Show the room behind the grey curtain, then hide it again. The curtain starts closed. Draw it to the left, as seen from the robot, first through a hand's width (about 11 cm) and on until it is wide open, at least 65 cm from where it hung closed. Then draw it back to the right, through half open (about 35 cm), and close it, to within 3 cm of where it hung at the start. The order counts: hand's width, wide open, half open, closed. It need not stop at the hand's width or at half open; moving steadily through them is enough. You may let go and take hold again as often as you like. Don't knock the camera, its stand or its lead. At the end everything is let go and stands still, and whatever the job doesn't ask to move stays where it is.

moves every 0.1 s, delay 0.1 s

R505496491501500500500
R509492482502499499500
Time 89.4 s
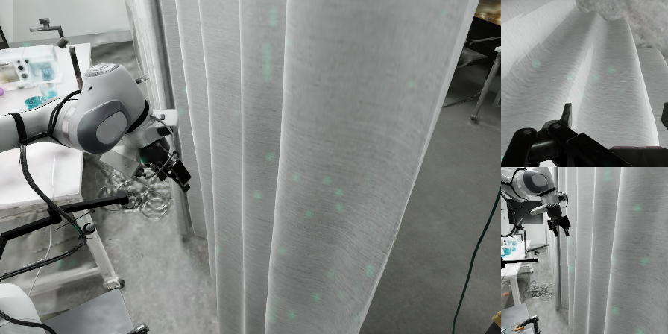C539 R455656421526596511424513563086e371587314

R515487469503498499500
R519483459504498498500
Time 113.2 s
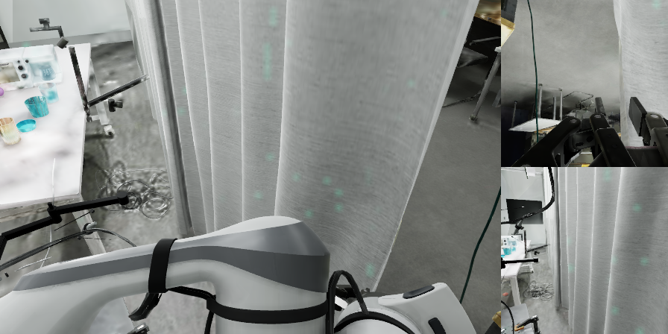C539 R551625323532567567411498545030e410596286

R499495509503496496500
R499496510503496496500
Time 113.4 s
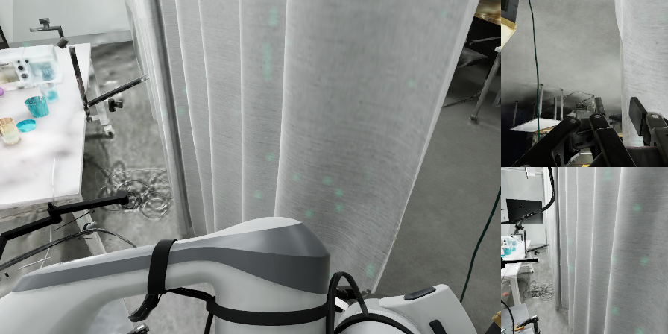C539 R551625322532567567411498545030e410596286

R499496510503496496500
R499496510503496496500
R499496510503496496500
R499496510503496496500
R494486499503496496540
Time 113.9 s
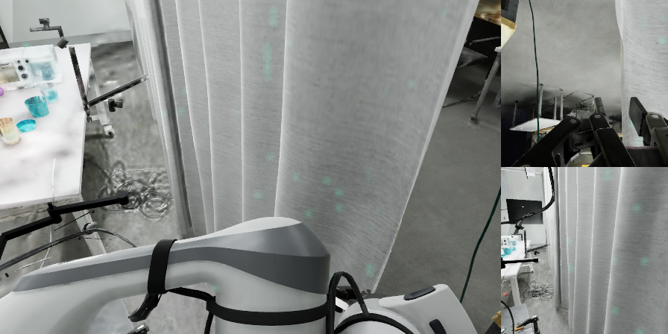C539 R551625323532567567410499544030e410596286

R490477488503497497540
R483464471504498498540
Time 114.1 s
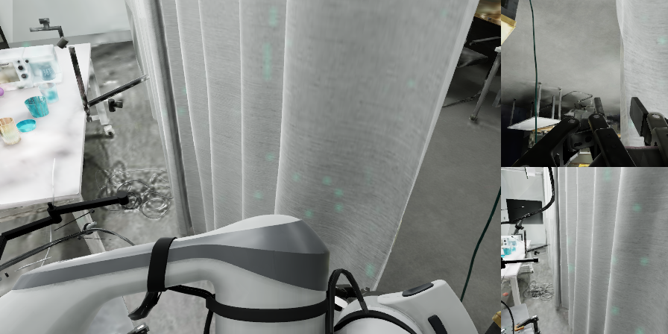C539 R551623323532567567410500544045e410595286

R476454457504498499540
R479462464504498499528
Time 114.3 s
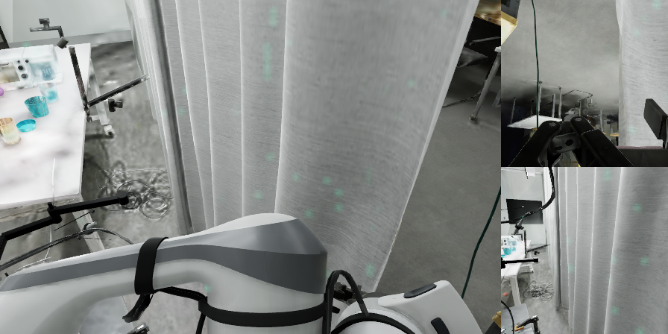C539 R548616315533566567410500543077e408596285

R485475478503498499515
R492489493503498499500
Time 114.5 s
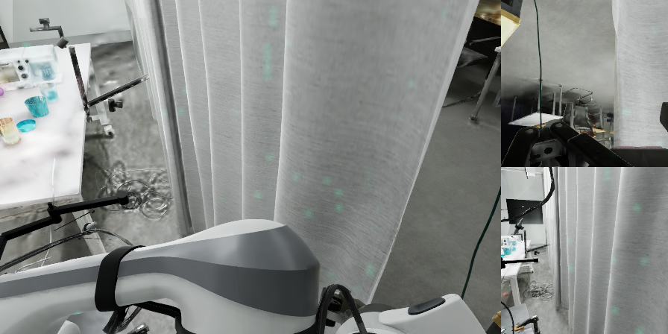C539 R546612311533565568410500544086e408596284

R495497502502498500500
R496499505
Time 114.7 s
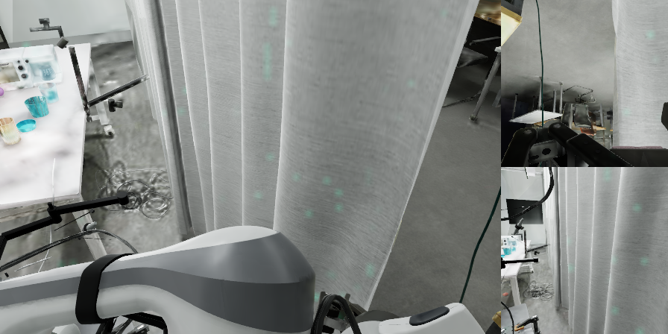C539 R546612311533565568410501544086e407596284

R496499504
R496499504
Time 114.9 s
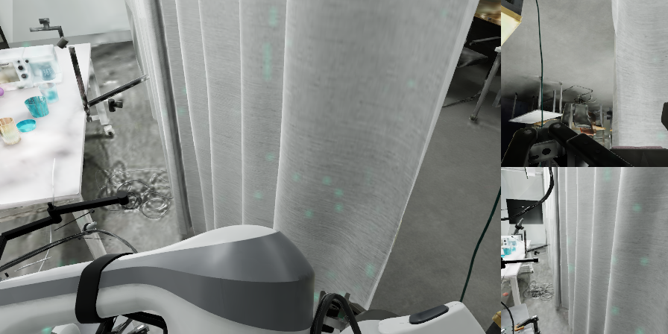C539 R546612311533565568410501543086e407596284

R496500503
R496500503
R496500503
R496499503
R496499503
R496499503
R497499503
R497499502
R497499502
R497499502
R497499502
R497499502
R497499502
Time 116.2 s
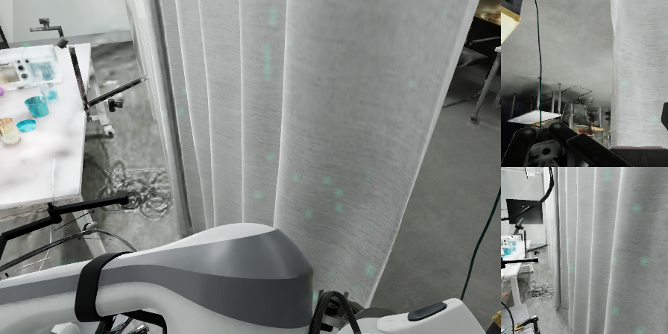C539 R545612311533565568409501542086e407597283

R498500502
hold
